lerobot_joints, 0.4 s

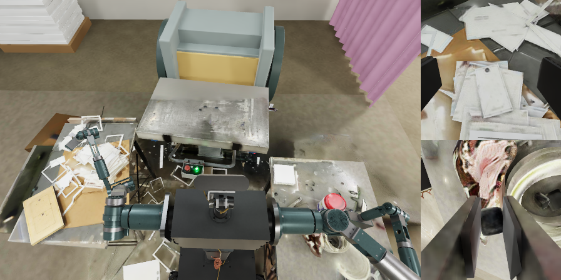R joints 8 -44 -21 -115 99 92 -16, 46 -575 148, -11 41 -90, -8 -91 -41, 14. L joints -116 -69 67 -84 14 81 -30, 515 885 180, 33 58 -75, 87 -50 0, 73. Camera -190 21 1320, 54 3 -84, 3 -100 -1
{"right_j1.pos": 8.0, "right_j2.pos": -43.7, "right_j3.pos": -21.3, "right_j4.pos": -114.7, "right_j5.pos": 99.5, "right_j6.pos": 92.0, "right_j7.pos": -15.6, "right_grip.pos": 18, "left_j1.pos": -116.2, "left_j2.pos": -69.2, "left_j3.pos": 67.2, "left_j4.pos": -84.4, "left_j5.pos": 14.3, "left_j6.pos": 80.6, "left_j7.pos": -30.3, "left_grip.pos": 92}

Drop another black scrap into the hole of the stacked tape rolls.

{"right_j1.pos": 10.7, "right_j2.pos": -46.1, "right_j3.pos": -29.5, "right_j4.pos": -105.1, "right_j5.pos": 94.1, "right_j6.pos": 84.9, "right_j7.pos": -18.5, "right_grip.pos": 10, "left_j1.pos": -116.2, "left_j2.pos": -69.2, "left_j3.pos": 67.2, "left_j4.pos": -84.4, "left_j5.pos": 14.3, "left_j6.pos": 80.6, "left_j7.pos": -30.3, "left_grip.pos": 93}
